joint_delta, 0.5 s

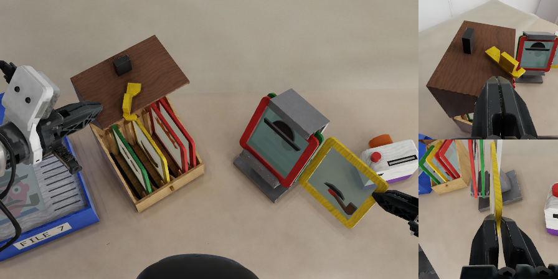R joints -14 -75 5 23 68 24 67, 294 -249 124, 50 78 -37, 66 -62 -42, 5. L joints -58 93 -13 -8 -90 53 -25, 325 166 284, 69 -62 -38, -67 -75 1, 0. Camera -3 -3 859, 45 3 -89, 7 -100 1

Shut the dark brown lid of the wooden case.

R432526531486490534452495 L860543689346422300635500
